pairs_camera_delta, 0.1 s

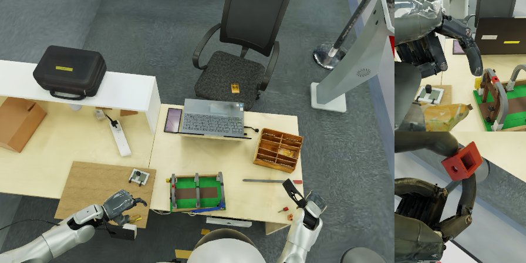R 499 335 1243, -1 45 89, 75 -59 31, 20, tips 28 112 124, 18 139 134, 2 107 74, -19 110 78, -39 109 74. L -211 303 1007, 54 46 71, -43 87 -24, 36, tips 55 -109 117, 59 -152 129, 28 -105 68, 7 -114 72, -12 -119 68. Camera 1320, 1 -46 -89

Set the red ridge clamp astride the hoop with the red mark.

R: position x=-28 y=-6 z=-11 rotation rx=+1.6 ry=-1.0 rz=-5.0 grip=-20 ring ring_x=+0 ring_y=+0 ring_z=+0 | L: position x=+22 y=-13 z=+1 rotation rx=-2.0 ry=+4.6 rz=+1.5 grip=+5 thumb thumb_x=+0 thumb_y=+0 thumb_z=+0 index index_x=+0 index_y=+0 index_z=+0 ring ring_x=+0 ring_y=+0 ring_z=+0
